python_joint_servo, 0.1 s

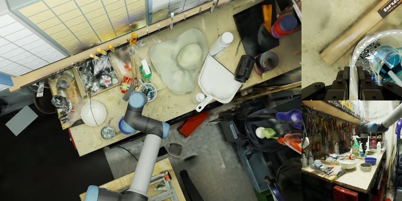R joints -220 -74 101 -123 -92 -75, 535 -281 79, 6 -8 -99, 58 -81 10, 8. Camera 411 -288 1550, 7 -2 -100, -38 -93 0
arm.servo_j([-3.838, -1.287, 1.764, -2.146, -1.598, -1.314])
arm.gripper.move(0.008)

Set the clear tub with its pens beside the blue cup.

arm.servo_j([-3.836, -1.285, 1.761, -2.135, -1.600, -1.312])
arm.gripper.move(0.000)
